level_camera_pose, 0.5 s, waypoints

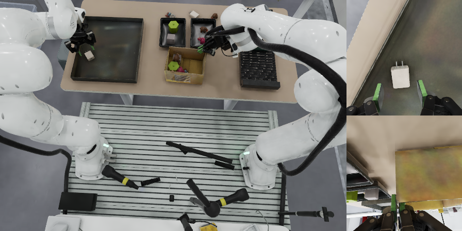R 138 896 667, -64 77 9, -14 0 -99, 4. L -437 935 689, 0 100 0, 85 0 52, 58. Camera 988, 0 94 34, 100 0 0
R535724417436577509486500401004 L391734422500600500585500552058

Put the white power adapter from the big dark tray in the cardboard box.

R535724417436577509487500401000 L391742422501600501584499554058
